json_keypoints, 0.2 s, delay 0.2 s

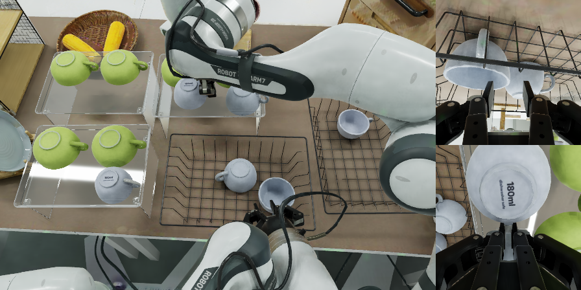R 514 72 175, 0 -13 -99, 100 5 -1, 9. L 242 -69 90, 69 16 -71, -24 97 -2, 36. Camera -8 4 855, 47 6 -88, 6 -100 -3
{"right": {"points": [514.7, 87.8, 294.0, 500.0, 71.8, 175.1, 528.7, 73.1, 174.8]}, "left": {"points": [159.3, -87.9, 174.8, 235.5, -41.9, 89.6, 248.9, -96.5, 90.6]}}

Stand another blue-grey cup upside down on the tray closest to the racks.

{"right": {"points": [514.8, 85.1, 287.7, 506.0, 68.1, 168.8, 526.0, 69.2, 168.9]}, "left": {"points": [167.8, -85.4, 166.3, 244.1, -39.3, 81.2, 257.4, -94.0, 82.2]}}
